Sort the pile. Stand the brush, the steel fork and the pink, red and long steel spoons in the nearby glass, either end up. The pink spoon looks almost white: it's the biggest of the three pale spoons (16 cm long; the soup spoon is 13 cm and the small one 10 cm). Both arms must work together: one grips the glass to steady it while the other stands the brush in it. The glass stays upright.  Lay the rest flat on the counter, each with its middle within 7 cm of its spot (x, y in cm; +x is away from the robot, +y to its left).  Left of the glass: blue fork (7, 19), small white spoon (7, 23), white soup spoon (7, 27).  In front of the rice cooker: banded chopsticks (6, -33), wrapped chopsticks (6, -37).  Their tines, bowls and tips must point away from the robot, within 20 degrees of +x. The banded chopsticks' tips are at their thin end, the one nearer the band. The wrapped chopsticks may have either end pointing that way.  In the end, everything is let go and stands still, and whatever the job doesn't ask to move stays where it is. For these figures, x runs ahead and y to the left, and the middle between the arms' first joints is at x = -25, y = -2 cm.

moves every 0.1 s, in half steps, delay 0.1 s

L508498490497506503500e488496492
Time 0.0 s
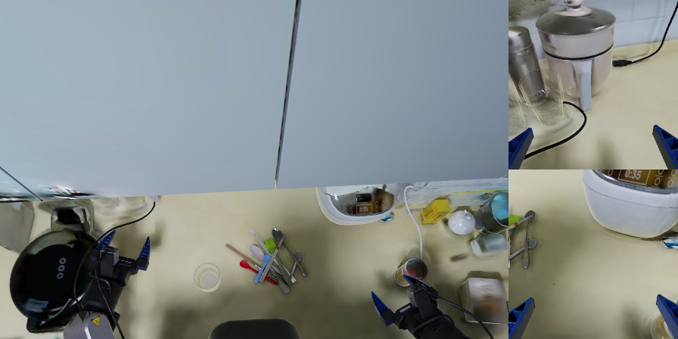C563 R598779308465557574590499544102e596737196 L411783345518527595598500481102e425777220

L535496461490524509500e458482475
L568498420480548514500e426460453
L594508383470562519500e407442444
L600516359465566522500e409430445
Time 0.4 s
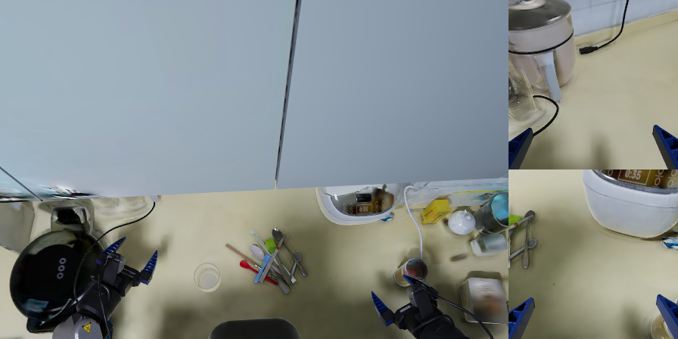C563 R598779308465557574590499544102e596737196 L421783334538538584590503457102e416772215

L590520358466562518500e426432457
L555516398477540511500e454452475
L519508458490516505500e481480489
L503502491
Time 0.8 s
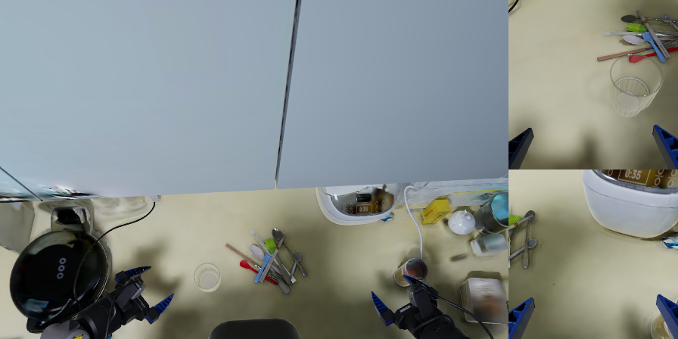C563 R598779308465557574590499544102e596737196 L436785311559556558570501429102e403761207

hold
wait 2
R495502502e501502503
R484510509501496503500e501510509
R466518518502490505500e505522521
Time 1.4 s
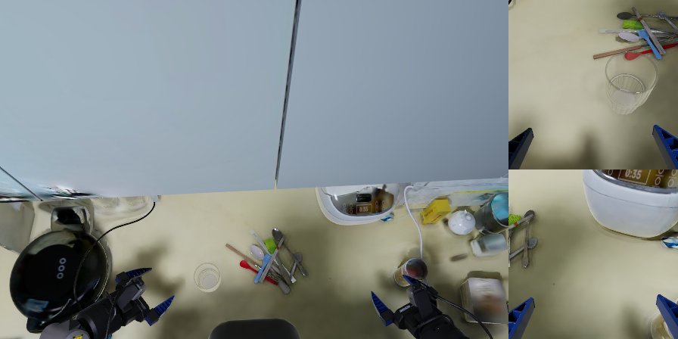C563 R597780309464557574590499544102e596738197 L437785310559557556569500427102e402760207

R448528526502484507500e506534532
R429534534501480509500e508542543
R411538541503474510500e509548554
R391540544503468510500e506552566
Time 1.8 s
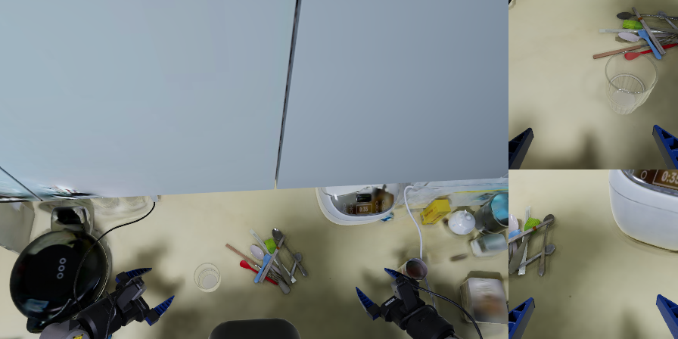C563 R586786314453554570584503554102e597744204 L437785310559557556569500427102e402760207

R373540547503462510500e504556578
R355534544506456508500e503554588
R344532538507452505500e500550597
R335530529506446500500e494544606
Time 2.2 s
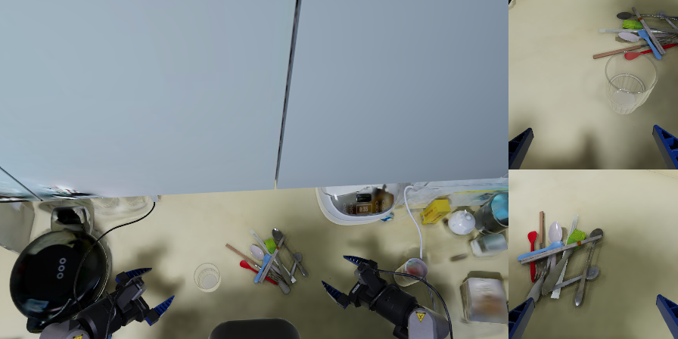C563 R559794323433550555565505576102e598755220 L437785310559557556569500427102e402760207

R330526519508442496500e491538616
R334522507512438491500e485528620
R343522494513436488500e480518622
R357524484515434482500e475506625
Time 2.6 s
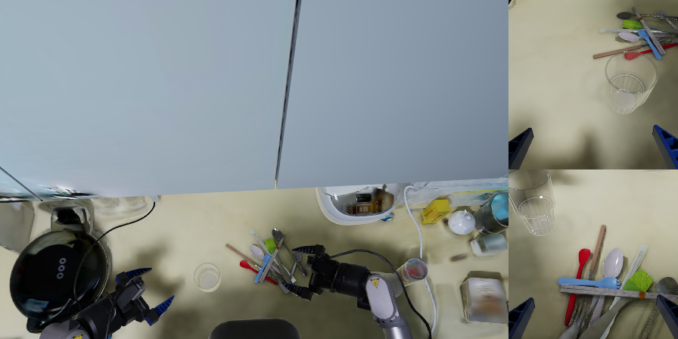C563 R530800326419550530534499594102e596762240 L437785310559557556569500427102e402760207

R378530474517434476500e473494624
R404534472519434471500e470482621
R430540475521436465500e466472615
R457542485524440462500e464462608
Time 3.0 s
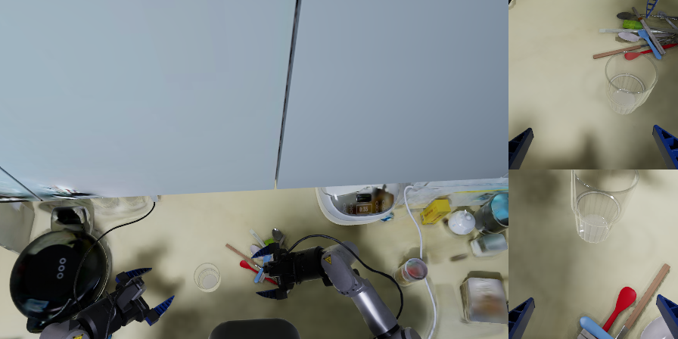C563 R503808320424565494480485597102e589760267 L437785310559557556569500427102e402760207

R483542494525442460500e465454598
R508540507525446458500e464448589
R526534524526452456500e466446579
R541528535526458456500e467444569
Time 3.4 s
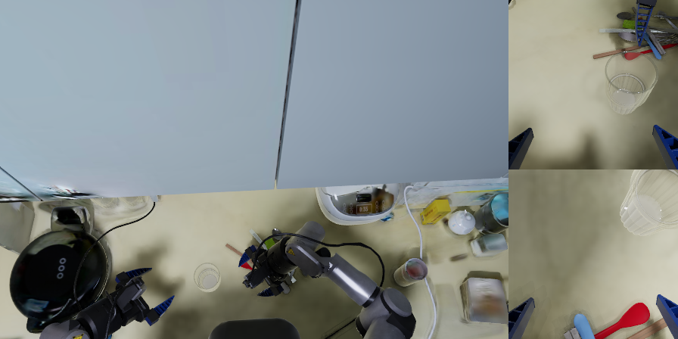C563 R501817320452586482439481577102e582751287 L437785310559557556569500427102e402760207

R549518547527462459500e469444559
R555508553525468460500e472446549
R555500555522474463500e475448542
R549494553519478471500e480456533
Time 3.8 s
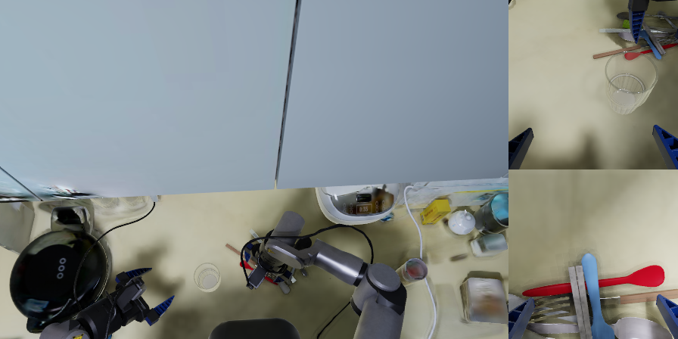C563 R509820327479597489419489557102e576742298 L437785310559557556569500427102e402760207

R543490547515484476500e486464523
R536490536511490481500e488474515
R520494522508494490500e495484509
R507498509504496495500e499492504
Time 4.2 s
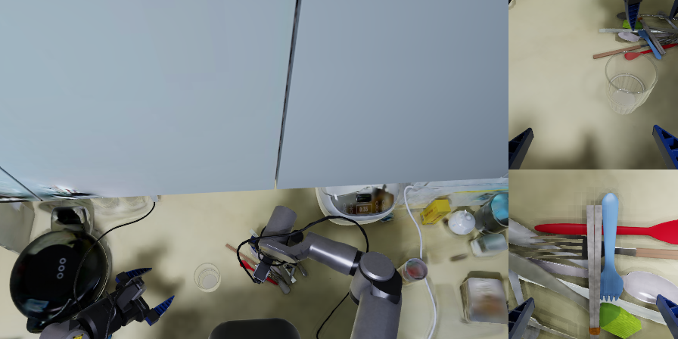C563 R518819337499600499411499546102e573734303 L437785310559557556569500427102e402760207

R503500503
hold
hold
hold
R500502500500500500460
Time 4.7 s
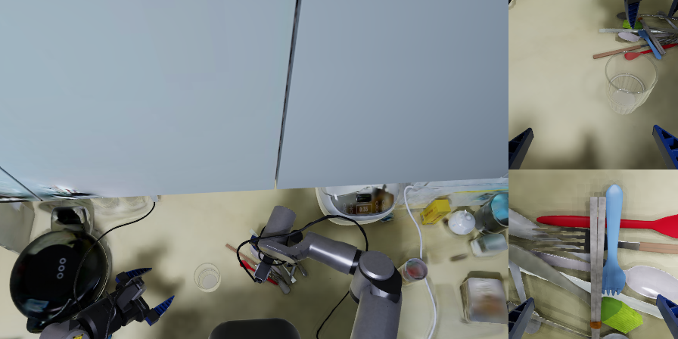C563 R519819338500600500411500545102e573733303 L437785310559557556569500427102e402760207

R498506499500502500460
R499508497500502500460
R497508497500502500460e498474512
R497508497500502500468e497466514
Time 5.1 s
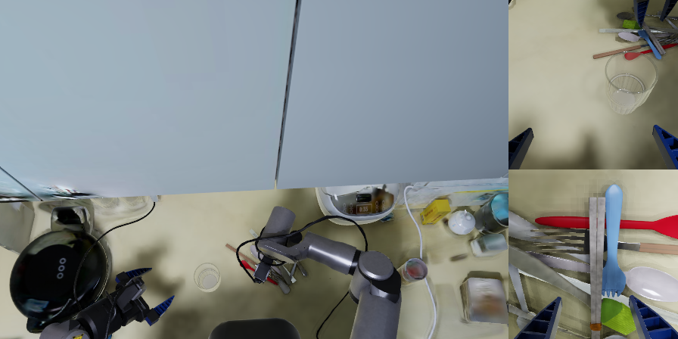C563 R518820337500600500411500546048e572733304 L437785310559557556569500427102e402760207

R506504506501500498485
R503506503
R500508500500502500500
R496506499e495482507
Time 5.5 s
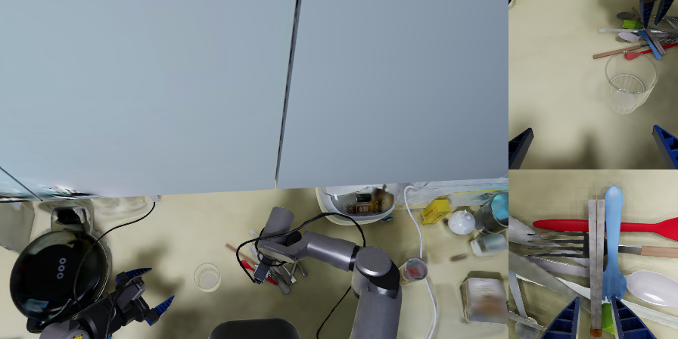C563 R518821338500600500411500546025e571730305 L437785310559557556569500427102e402760207

R499506497e497478509
R504504506
R503508503
R500508500
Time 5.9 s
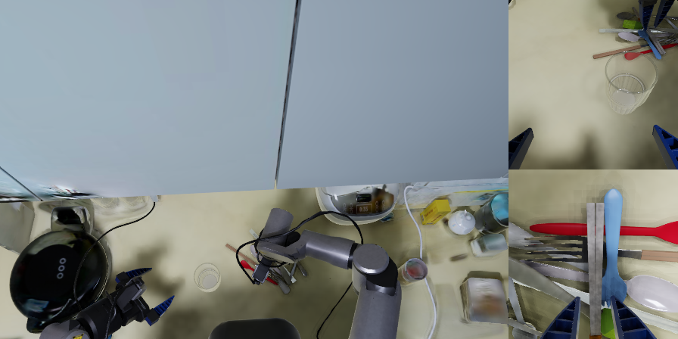C563 R518822337500600500412500547025e571727306 L437785310559557556569500427102e402760207

R500508500
R500510500e496488505
R500510500e496486505
R503506503
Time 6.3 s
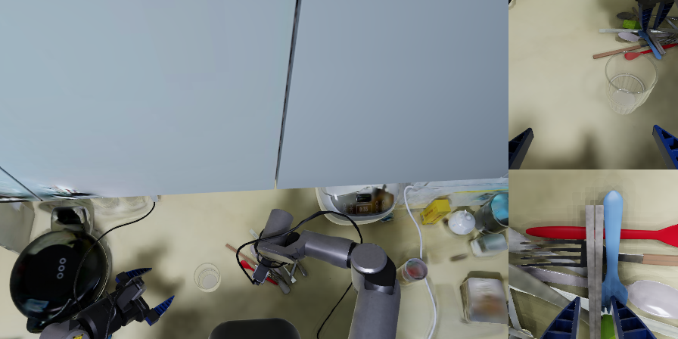C563 R518824337500600500411500547025e570727306 L437785310559557556569500427102e402760207

R500506500
R498508499
R498508499
R501510498
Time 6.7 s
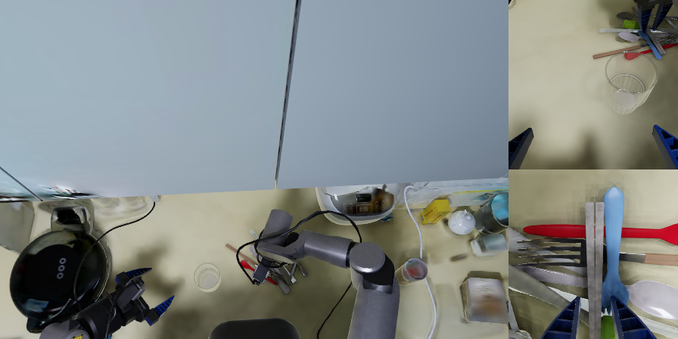C563 R518825337500600500411500547025e569727307 L437785310559557556569500427102e402760207

R501508498
R501504498
hold
hold
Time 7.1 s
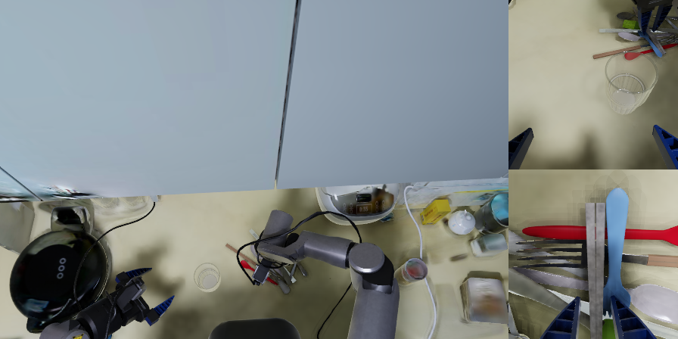C563 R518826337500600500412500547025e569727307 L437785310559557556569500427102e402760207

Re499490504
Re499490504
R501498503
hold
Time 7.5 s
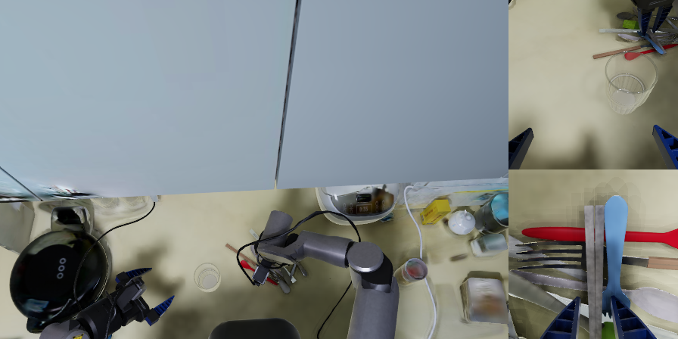C563 R518826337500600500411500546025e569726307 L437785310559557556569500427102e402760207

hold
hold
R501500503500502500475
R502500501500502500475
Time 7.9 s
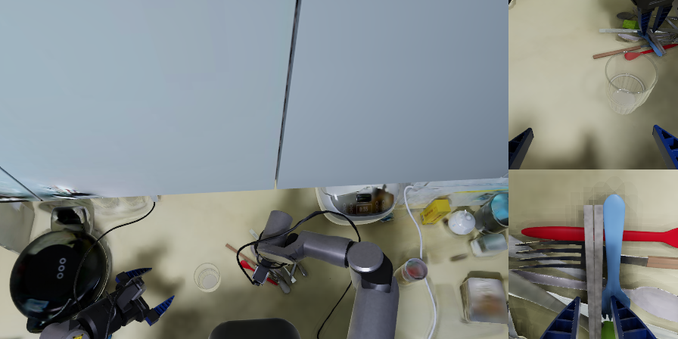C563 R518826337500600500412500547018e569726307 L437785310559557556569500427102e402760207

R500500500500500500489
R500500500500498500491
R500500500500500500491
R500500500500500500491
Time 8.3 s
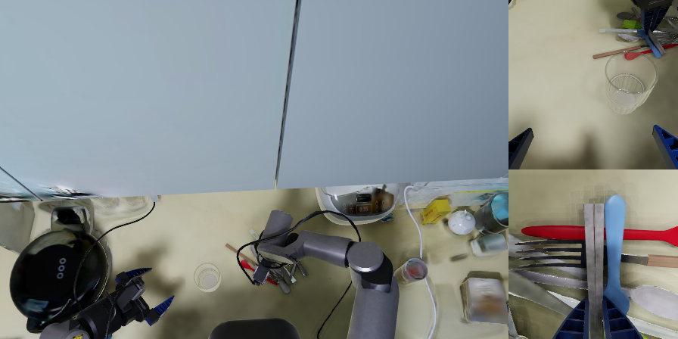C563 R518826337500600500412500547010e569726307 L437785310559557556569500427102e402760207

R500464500
R500428500
R496410505
R496412505
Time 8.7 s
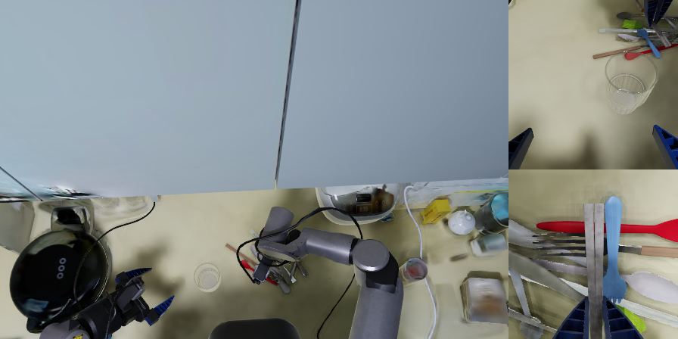C563 R519820337501600499412501547010e570722308 L437785310559557556569500427102e402760207

R499448504
R499482504e501480503
Re499488502
hold
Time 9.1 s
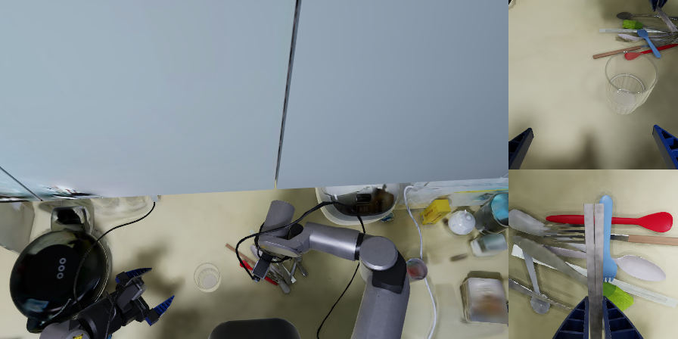C563 R518809337500600500412500547010e572716308 L437785310559557556569500427102e402760207

hold
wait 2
R503504499499498502491e507504498
R511512493499494504491e520514492
R525522483495488507491e540528482
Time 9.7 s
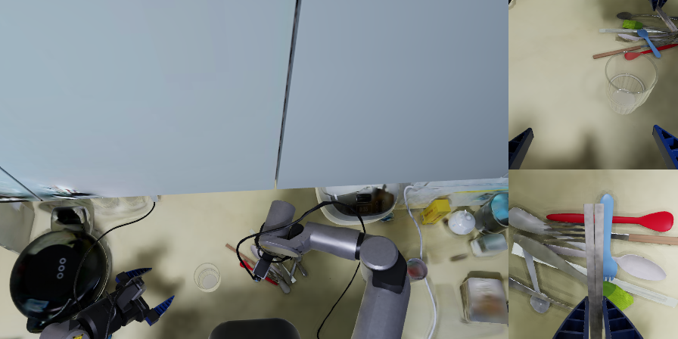C563 R519809337500600500411500546010e574716308 L437785310559557556569500427102e402760207

R538530475495482509491e557538471
R554536472494480511491e569544461
R568538469496478511491e577546449
R583538468499478508491e582542436
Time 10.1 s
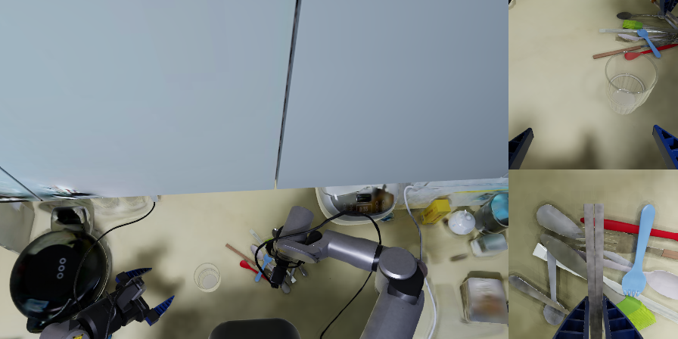C563 R528815333493600496405495532010e585723301 L437785310559557556569500427102e402760207

R596536464501476504491e580536429
R604532463504476501491e576526423
R609526462505476498491e570514421
R609520460505476493491e561504424
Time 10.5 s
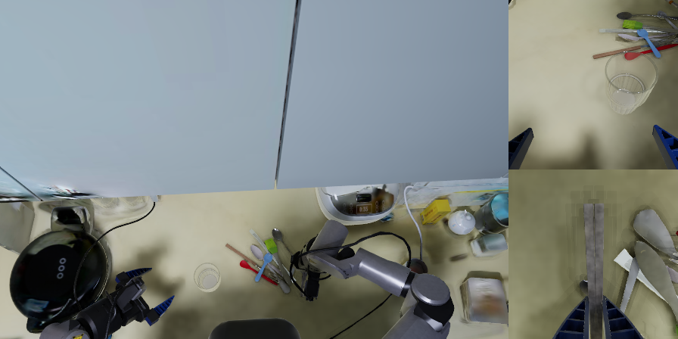C563 R545821327491600497401492514010e599729289 L437785310559557556569500427102e402760207

R602512464503478491491e549498433
R585508469503480491491e539494444
R566504475503484492491e528492457
R540502482502490494491e516494474
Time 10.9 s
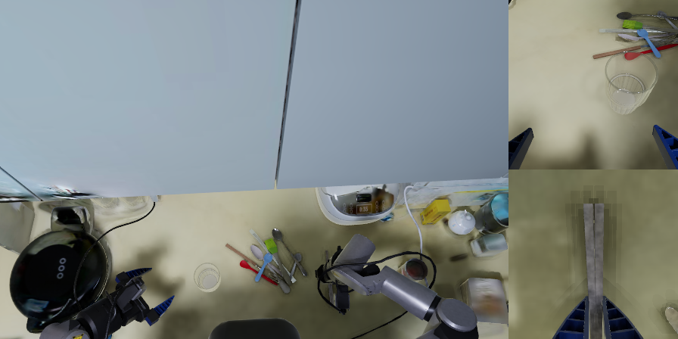C563 R567824320498600500400498495010e610728275 L437785310559557556569500427102e402760207

R515500493e506498489
hold
hold
hold
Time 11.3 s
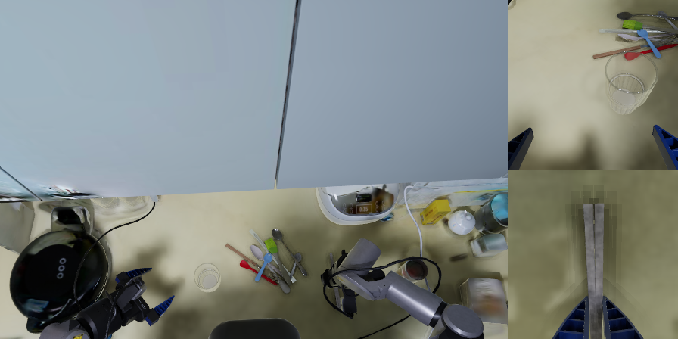C563 R570824318500600500400500492010e612728272 L437785310559557556569500427102e402760207

hold
R502504501
R502506501
R500508500
R498510499
R498510499
